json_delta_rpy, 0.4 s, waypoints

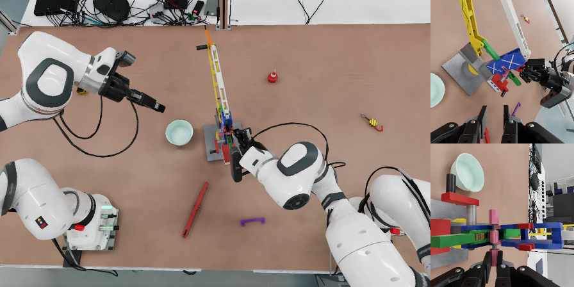R 258 -44 223, 78 39 -49, 49 9 86, 13. L 274 206 372, -8 -73 -68, -49 -57 66, 24. Camera -124 9 1060, 38 3 -93, 2 -100 -3

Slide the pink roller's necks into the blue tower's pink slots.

{"right": {"position": {"x": 6.9, "y": 2.8, "z": 1.5}, "rotation": {"roll": 0.6, "pitch": -0.4, "yaw": 1.6}, "grip": 0.00}, "left": {"position": {"x": 0.2, "y": 0.2, "z": 0.1}}}
